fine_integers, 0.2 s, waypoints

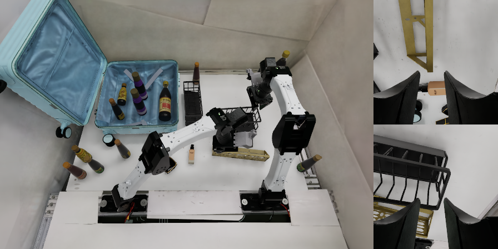R 410 -308 142, 22 7 -97, 28 -96 0, 36. L 215 -118 111, -4 -29 -96, -99 14 0, 36. Camera -151 26 953, 50 0 -87, -1 -100 -1
40972,-30799,14222,-30528,-4334,-3578,3603,21508,-11783,11084,19033,-21909,2877,3579

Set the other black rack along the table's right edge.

40378,-31992,13641,-30825,-2414,-3640,3622,21508,-11783,11084,19033,-21909,2877,3592
